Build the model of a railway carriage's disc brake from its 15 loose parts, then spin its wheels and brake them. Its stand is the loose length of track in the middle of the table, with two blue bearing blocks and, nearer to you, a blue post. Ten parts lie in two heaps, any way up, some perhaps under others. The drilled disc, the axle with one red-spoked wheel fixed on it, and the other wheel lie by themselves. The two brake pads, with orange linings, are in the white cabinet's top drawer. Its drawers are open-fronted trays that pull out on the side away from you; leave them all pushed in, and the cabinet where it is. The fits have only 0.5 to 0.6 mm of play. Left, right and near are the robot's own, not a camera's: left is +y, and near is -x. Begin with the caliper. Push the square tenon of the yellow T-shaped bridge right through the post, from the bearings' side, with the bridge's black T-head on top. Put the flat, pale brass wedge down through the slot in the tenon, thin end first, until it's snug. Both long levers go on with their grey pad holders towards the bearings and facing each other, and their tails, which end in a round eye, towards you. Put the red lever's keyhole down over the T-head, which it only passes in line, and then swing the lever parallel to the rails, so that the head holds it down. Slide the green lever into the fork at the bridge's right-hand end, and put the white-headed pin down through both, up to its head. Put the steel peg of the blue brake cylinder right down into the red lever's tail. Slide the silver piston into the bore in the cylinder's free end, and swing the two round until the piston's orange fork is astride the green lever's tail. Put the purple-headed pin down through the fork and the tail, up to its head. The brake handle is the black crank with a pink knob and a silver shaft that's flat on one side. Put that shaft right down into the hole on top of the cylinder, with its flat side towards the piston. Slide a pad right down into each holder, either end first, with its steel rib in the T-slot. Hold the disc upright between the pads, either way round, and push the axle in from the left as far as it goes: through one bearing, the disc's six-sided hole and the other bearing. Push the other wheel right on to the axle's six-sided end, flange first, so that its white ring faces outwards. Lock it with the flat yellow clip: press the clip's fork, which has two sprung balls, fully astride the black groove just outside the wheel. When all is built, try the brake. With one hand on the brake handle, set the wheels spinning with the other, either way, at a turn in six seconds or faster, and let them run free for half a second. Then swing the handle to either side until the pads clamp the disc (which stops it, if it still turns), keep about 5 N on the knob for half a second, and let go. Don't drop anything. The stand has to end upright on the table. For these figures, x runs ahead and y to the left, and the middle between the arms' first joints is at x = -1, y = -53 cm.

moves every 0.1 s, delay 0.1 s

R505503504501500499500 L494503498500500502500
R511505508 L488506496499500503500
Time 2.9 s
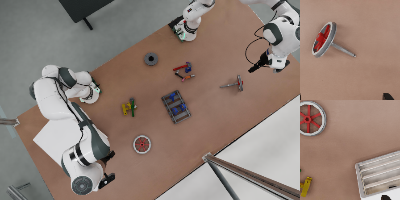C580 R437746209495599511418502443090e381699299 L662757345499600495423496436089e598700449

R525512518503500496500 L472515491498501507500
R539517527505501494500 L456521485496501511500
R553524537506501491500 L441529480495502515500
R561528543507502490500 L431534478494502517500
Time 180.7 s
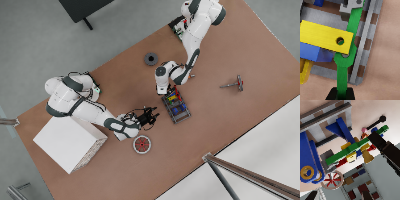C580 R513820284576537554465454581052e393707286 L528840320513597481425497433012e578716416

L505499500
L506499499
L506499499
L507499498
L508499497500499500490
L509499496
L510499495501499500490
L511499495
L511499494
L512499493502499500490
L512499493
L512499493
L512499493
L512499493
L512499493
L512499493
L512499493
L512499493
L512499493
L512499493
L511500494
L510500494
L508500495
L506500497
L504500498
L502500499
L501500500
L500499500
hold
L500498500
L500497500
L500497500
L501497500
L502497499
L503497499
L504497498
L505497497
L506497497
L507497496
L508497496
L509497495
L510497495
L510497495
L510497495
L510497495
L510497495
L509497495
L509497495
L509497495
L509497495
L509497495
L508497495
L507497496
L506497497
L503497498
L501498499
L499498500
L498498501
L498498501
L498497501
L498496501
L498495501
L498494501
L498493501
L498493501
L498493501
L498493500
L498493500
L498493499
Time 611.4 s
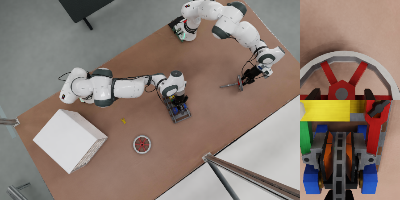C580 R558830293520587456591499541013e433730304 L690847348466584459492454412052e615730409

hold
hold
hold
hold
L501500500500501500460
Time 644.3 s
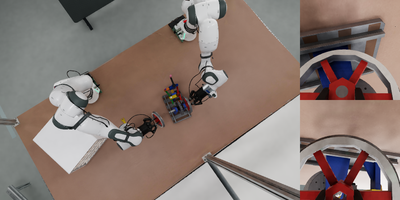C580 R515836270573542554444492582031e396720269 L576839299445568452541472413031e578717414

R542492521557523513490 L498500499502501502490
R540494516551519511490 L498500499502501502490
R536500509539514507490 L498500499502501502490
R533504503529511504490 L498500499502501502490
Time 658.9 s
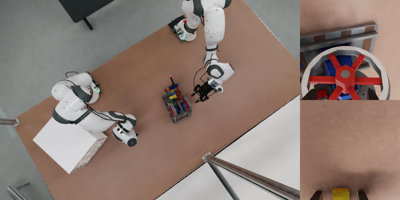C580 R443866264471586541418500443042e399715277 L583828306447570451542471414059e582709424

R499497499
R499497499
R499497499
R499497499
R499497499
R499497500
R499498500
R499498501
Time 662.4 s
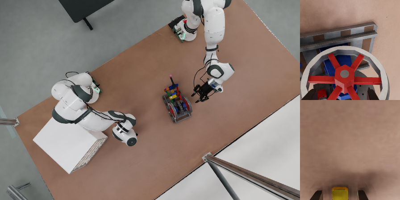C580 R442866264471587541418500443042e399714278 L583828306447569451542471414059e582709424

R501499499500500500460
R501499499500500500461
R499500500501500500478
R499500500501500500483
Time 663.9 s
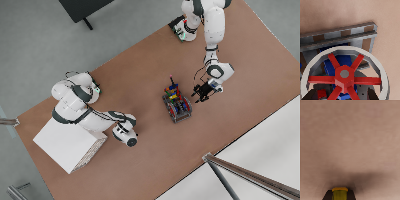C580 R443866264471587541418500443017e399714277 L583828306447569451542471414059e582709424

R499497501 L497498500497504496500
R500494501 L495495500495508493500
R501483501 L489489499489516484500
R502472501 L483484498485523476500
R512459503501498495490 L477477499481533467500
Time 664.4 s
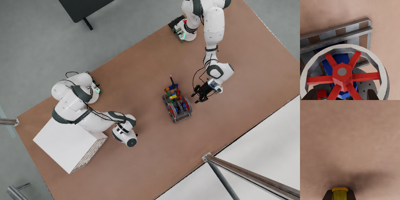C580 R442865263471586542418500443017e398714278 L582827305449571451527459413059e581709425

R522447505502496490490 L472470501478540461500
R540443509503492480490 L470463502477544459500
R553443511504490474490 L470461503477547459500
R565450513505487467490 L471461503478549459500
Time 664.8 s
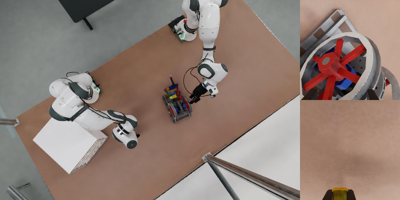C580 R455851265484588545425519436017e396710282 L572820302461581455461442429059e577707429

R573457514505485463490 L472462504480550459500
R579464513503484460490 L472463504481552460500
R581467512502484459490 L471462503483553460500
R582468511500485458490 L471462502485554462500
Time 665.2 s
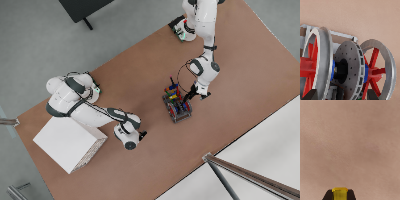C580 R475842268508586550448547429017e394708285 L564813302472587459416457467059e576705433

R583469511499485458490 L472461500486554462500
R585471510497486458490 L472461499488555463500
R587473511496487458490 L472461499491556463500
R588474511495488457490 L472461500494557464500
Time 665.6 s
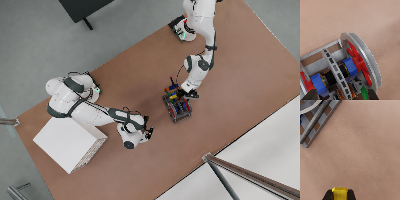C580 R499833272536577553484560422017e394709283 L555804301485591461403494524059e574704436

R589473511495488457490 L473460499496558464500
R586474509494490458490e512529463 L473460498498558464500
R585474508494492459490e514535460 L472461497499558464500
R572479507494494466490 L473465496501553467500
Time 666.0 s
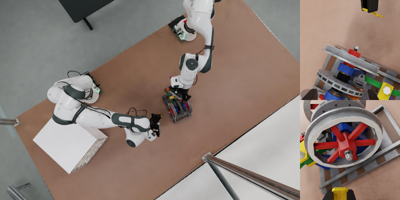C580 R526825275561557555524552418017e397717273 L546793301498594467445527579059e572704437

R561484507495496472490 L475469494502548470500
R542494507497499481490 L482477492501537476500e494505491
R528501506498501488490 L488482490500528482500e495505490
R516508506499501494490 L494489490499516488500
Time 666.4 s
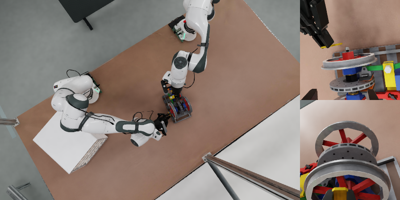C580 R537824276569547555537543418017e400724266 L540788301505595469483532593059e571704436

R510511507500502497490 L500491491499509493500
R508508507 L502493493498504495500
R507506508 L502492494498502496500
R507502507 L501492495498502497500
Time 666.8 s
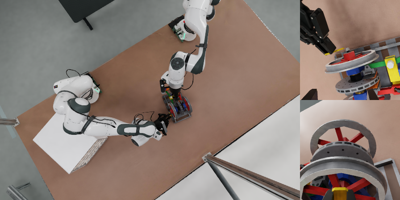C580 R537829276570546556537543418017e401728263 L540788300507595469490531594059e570705435

R507499507 L501492496498502497500
R508496507 L500493496498501497500
R507496507 L500496498
R507496507 L500498499
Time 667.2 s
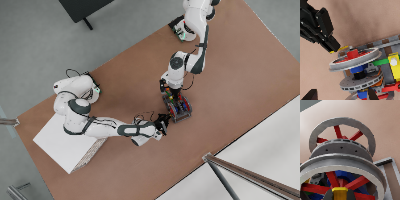C580 R538829276570545555537543418017e401729262 L540786299509594467493533594059e570705435

R506497507
R503499505
R501500503
hold
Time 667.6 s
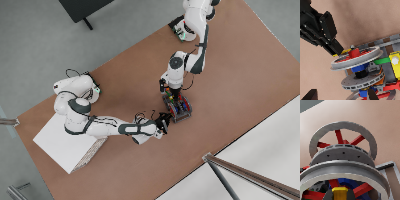C580 R540828278571545554536543417017e402729263 L540785299509594467493534594059e570705434

R498500499
R498500499
R498500499
R498500499
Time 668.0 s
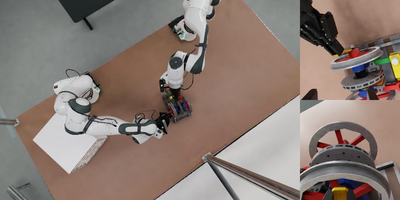C580 R540828278571545554536542417017e402729263 L540786299509594467492534594059e570705434

R498501500
R499502501
R499504502
R499506503
R499507504
R500507505
R500506504
R501504503
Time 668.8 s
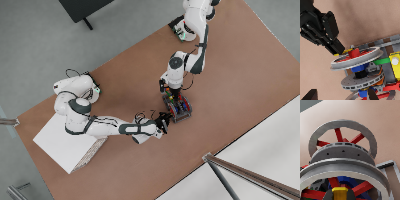C580 R539830278571545554536542417017e402729263 L540786299509594467492534594059e570705434

R501503503
R501502503
R501502503
R501502503
R501501502
hold
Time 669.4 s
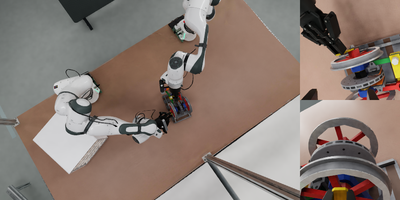C580 R539830279571545554536543417017e402730262 L540786299509594467492534594059e570705434

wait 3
R500501500
R499503500
R499506502
R498508503
R497510504
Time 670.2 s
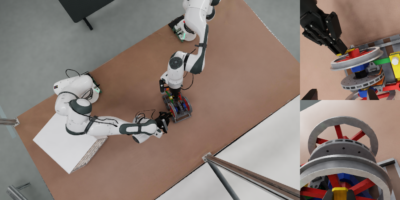C580 R539831280571545554536543417017e402730262 L540786299509594467492534594059e570705434

R497513505
R496515506
R496517507
R497515506
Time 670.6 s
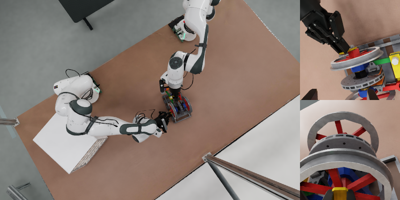C580 R539834281571545554536542417017e403731261 L540786299509594467492534594059e570705434

R496514506
R496512505
R496512505
R497511505
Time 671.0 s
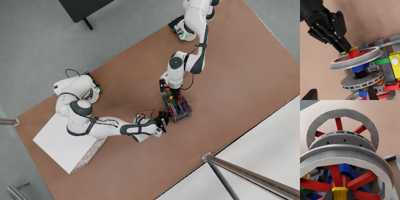C580 R539834281571545554536542417017e403732261 L540786299509594467492534594059e570705434

R497509504
R497506503
R498503501
R498502501
R498500500
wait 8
R499500500501500500528 L500503507501499501479
R499500500500500500528 L500506513502498502479
R499500500500500500528 L500513529504496503481
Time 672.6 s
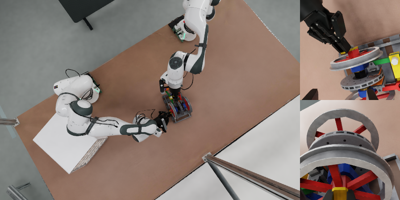C580 R539834281571545554536543417028e403732261 L540787299509594468492533594040e570705435

R499500500500500500517 L499517543506494504500
R498498499 L499522562508492506500
R497497498 L499524575510490507500
R492495494 L500526583511489508500
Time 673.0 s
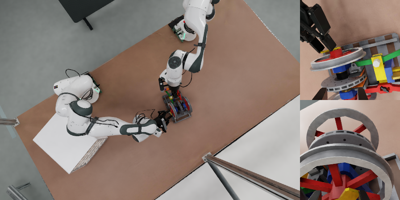C580 R538834280571545554536542417045e402732261 L540796314509597476482525595037e573702440

R488492491 L500526587511489508500
R483487488503502502500 L499526589512489508500
R479481485506503503500 L498527589512489508500
R482475486514509509500 L497524583511489508500
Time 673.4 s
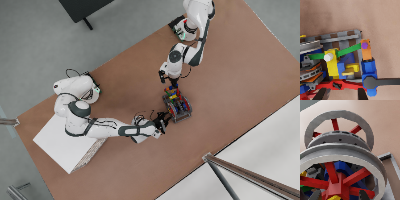C580 R536833277573544553533545417045e400731260 L540805333507599486472515595037e578699448

R486470487521513514500 L496521575510490508500
R497467492531520521500 L496514559508492507500
R506466495539526525500 L495508545506493506500
R513466497545529527500 L495501529504495505500
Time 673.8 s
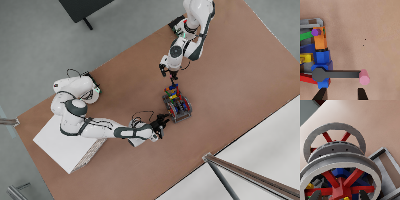C580 R535825272574543552502576435045e397726263 L540813352505600496464506593037e582697454

R518466497547531527500 L494496518502497505500
R522468495549532526460 L493494511501498505500
R525470493550532526460 L493493509501498505500
R526476491552532525460 L493493508501498504500
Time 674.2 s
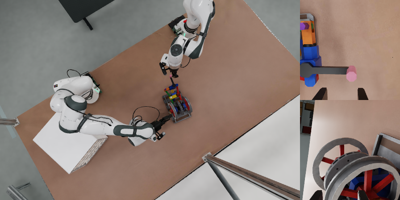C580 R540818272577541548461591486017e398723266 L540813353504600496463505593037e584697456

R527482491553532524475 L493493508501498504500
R528490490553531523492 L495494507501499503500
R528496490554531522500 L497496505
R530500489555530521500 L500498503
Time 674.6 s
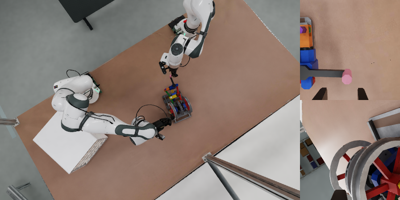C580 R545816271581539545442567547000e401724267 L538811355501600497462503592037e584697457

R532504489556530520500e523516499 L501499502
R532506488552528517500e523519497
R532507489547525515500
R528504491537519510500 L501501498
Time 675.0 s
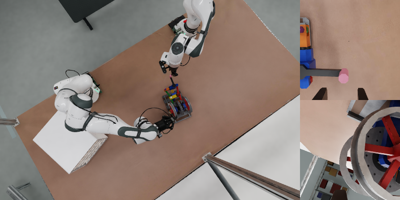C580 R549818270584535542448524582000e405726267 L538811356501600497462503592037e585697458

R524502490528515507500 L501501498
R519500490516511503500 L501501498
R516498490509507500500
R514497492504505499500
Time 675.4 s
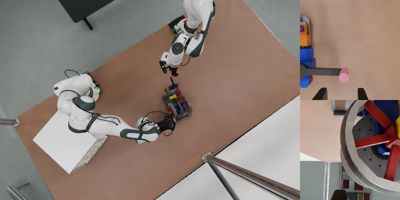C580 R552820269585533541456501590000e407729266 L539811356501600497461503592037e585697458

R513496493502504498500
R512496494501504498500
R512497494501504498500
R510498495500503498500
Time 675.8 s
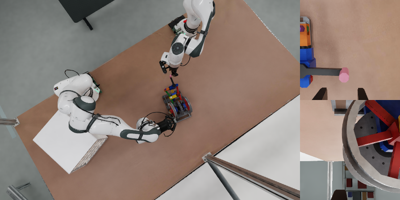C580 R554819268586532540459499591000e408730266 L539811356501600497462503592037e585697458

R507499497
R504500498
R501501498
R499501498
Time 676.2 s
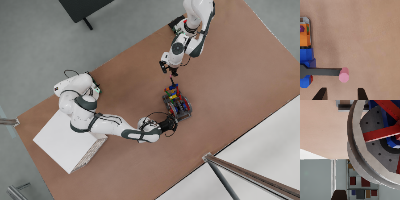C580 R556819268587531538460500591000e409730266 L539811356501600497462503592037e585697458

hold
hold
hold
hold
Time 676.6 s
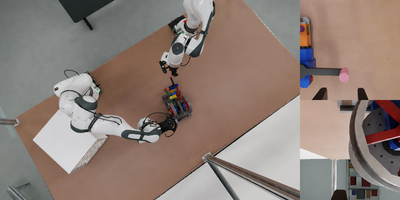C580 R556819267587531538460500592000e409730266 L539811356501600498462503592037e585697458

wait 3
L499499498
L499499498
hold
hold
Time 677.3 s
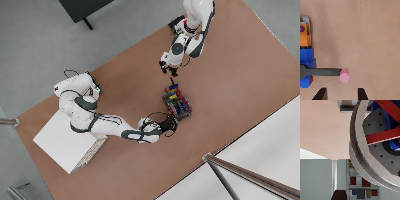C580 R556819267587531538460500592000e409730266 L539811355502600497462503592037e585697457

R499499501
R499499502
R499499502
R499499502
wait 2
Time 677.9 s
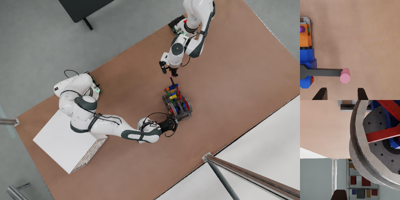C580 R556819267587531538460500592000e409730266 L539811355501600497462503592037e584697457

R498501501
R498501501
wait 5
L500503501
L500506501
L501515500
L501523500501501501500
L502531499
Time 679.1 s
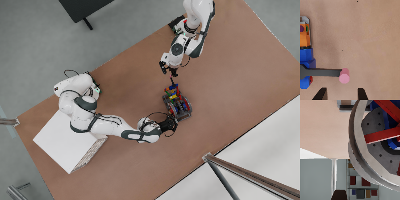C580 R555819268587531538460500591000e409730266 L539813355502600499462502593037e583697456

L503536499
L504535499500501501500
L504532499
L503525499
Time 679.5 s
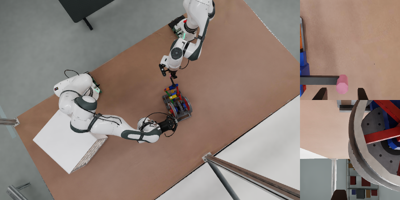C580 R555819268587531538460500591000e409730266 L539824355501600500463500593037e580698451

L503520499
L502514500
L502510501
L503506501
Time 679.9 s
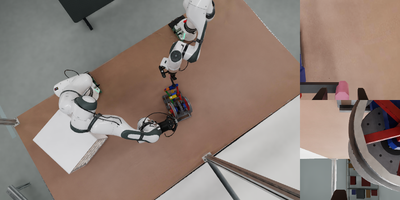C580 R555819268587531538460500591000e409730266 L539828355502600501463500593037e578699449

L503504502
L503503502
L503502502
L502502501
L502502501
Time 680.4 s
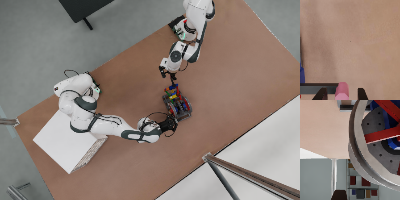C580 R556819268587531538460500591000e409730266 L539828354501600500463500593037e578699448

L502502502
L502501503
L500499503
L499497502
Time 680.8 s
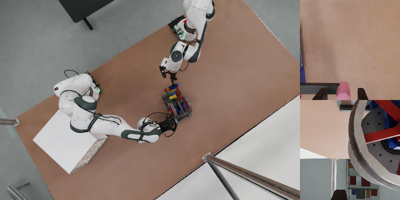C580 R555819268587531538460500591000e408730266 L540830355501600499463501593037e578699448

L499496502
L499496502
L499496502
L499497502
L499498502
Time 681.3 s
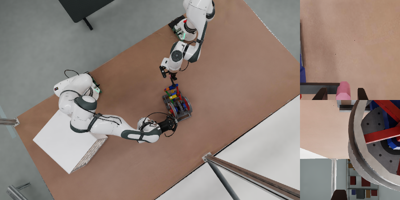C580 R555819268587531538460500591000e408730266 L539829354500600499463501593037e578699449

L500499502
hold
hold
hold
